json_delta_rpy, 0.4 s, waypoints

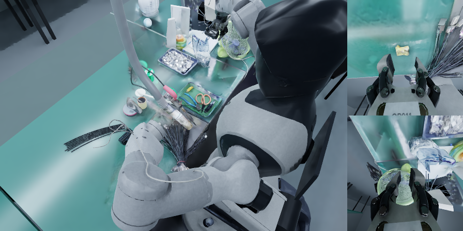R 415 -494 198, 0 0 -100, 100 -9 0, 21. L 345 244 57, 20 -4 -98, -5 -100 3, 57. Camera 18 494 950, 33 -46 -83, -82 -57 -1

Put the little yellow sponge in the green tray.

{"right": {"position": {"x": -0.1, "y": 0.0, "z": -0.1}, "rotation": {"roll": 0.0, "pitch": 0.1, "yaw": 0.0}}, "left": {"position": {"x": 2.6, "y": 5.2, "z": -42.3}, "rotation": {"roll": 0.0, "pitch": -0.3, "yaw": 0.0}, "grip": 0.46}}
